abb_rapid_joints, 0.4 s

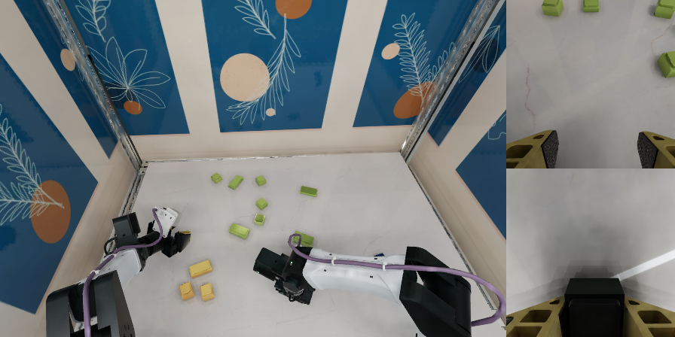R joints 61 109 71 -50 12 87, 199 -25 18, 19 -8 -98, -43 -90 -1, 31. L joints 19 88 40 -1 42 38, 366 315 81, 68 -47 -56, -57 -82 1, 55. Camera -56 76 814, 68 0 -74, -2 -100 -3
T_ROB_R: MoveAbsJ [60.8,108.9,70.8,-50.1,12.3,86.6], vmax, fine, tool0;
T_ROB_R: g_MoveTo 31.0;
T_ROB_L: MoveAbsJ [19.4,87.9,40.0,-1.0,42.5,37.9], vmax, fine, tool0;
T_ROB_L: g_MoveTo 54.6;

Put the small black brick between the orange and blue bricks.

T_ROB_R: MoveAbsJ [60.7,108.8,70.9,-50.8,12.2,86.4], vmax, fine, tool0;
T_ROB_R: g_MoveTo 0.0;
T_ROB_L: g_MoveTo 55.7;
